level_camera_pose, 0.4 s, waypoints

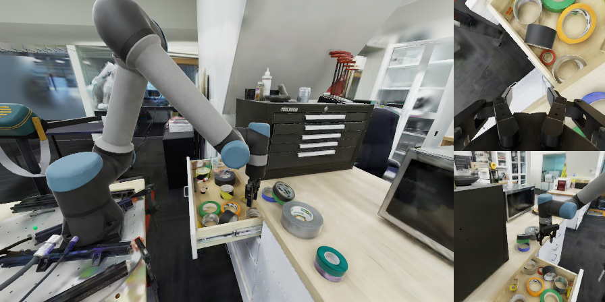R 111 405 516, -3 99 -13, 45 13 89, 57. Camera 462, 1 36 93, 100 -2 0
R528601379497599487545513589057

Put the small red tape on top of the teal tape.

R524613390499600499490501600057
